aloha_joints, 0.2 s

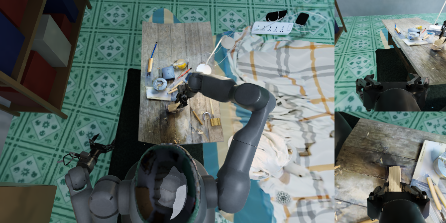R joints 50 70 -115 81 62 -5 -43, 490 -61 51, -10 32 -94, 96 26 -1, 30. L joints 110 -82 -75 -135 -12 34 47, 290 337 113, 77 -22 -60, -26 -97 2, 97. Camera 39 0 1255, 33 0 -95, -1 -100 0
[1.919, -1.423, -1.303, -2.353, -0.213, 0.590, 0.822, 1.00, 0.864, 1.218, -2.008, 1.418, 1.084, -0.096, -0.750, 0.31]

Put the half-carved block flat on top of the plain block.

[1.919, -1.423, -1.303, -2.353, -0.213, 0.590, 0.822, 1.00, 0.851, 1.221, -2.006, 1.405, 1.080, -0.088, -0.745, 0.00]
